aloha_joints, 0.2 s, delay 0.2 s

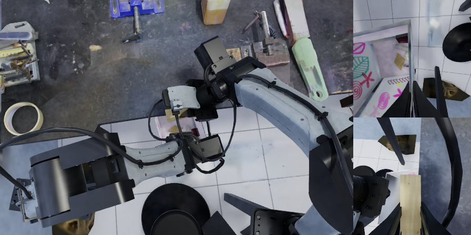R joints 37 116 75 -40 -33 -70, 265 1 45, -21 53 -82, 94 34 -2, 24. L joints -66 125 63 -22 -14 12, 187 -11 -77, 27 -1 -96, -94 -22 -26, 4. Camera 107 -1 704, 21 2 -98, 12 -99 0
[-1.151, 2.184, 1.108, -0.376, -0.246, 0.213, 0.04, 0.641, 2.016, 1.316, -0.690, -0.581, -1.222, 0.24]

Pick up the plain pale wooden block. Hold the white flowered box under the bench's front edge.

[-1.151, 2.184, 1.108, -0.376, -0.246, 0.213, 0.02, 0.590, 2.051, 1.494, -0.788, -0.570, -1.198, 0.00]
